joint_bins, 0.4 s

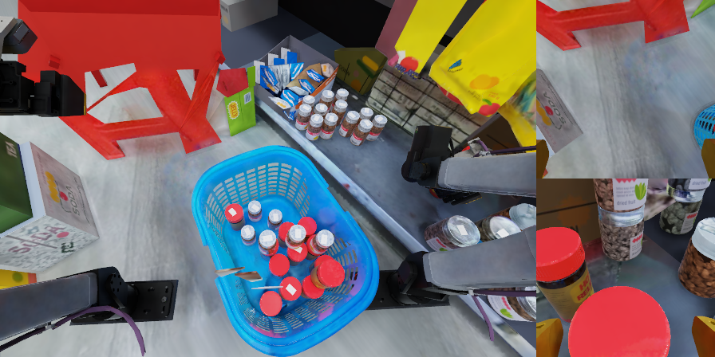R joints -12 89 30 6 64 49, 244 -515 215, 7 -94 -34, -100 -8 2, 80. L joints 12 77 98 -83 6 11, 277 351 435, 47 0 -88, -2 -100 -1, 93. Camera -13 8 694, 49 -4 -87, -4 -100 2

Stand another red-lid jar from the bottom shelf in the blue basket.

128 129 128 129 128 128 218 128 128 128 128 128 128 255
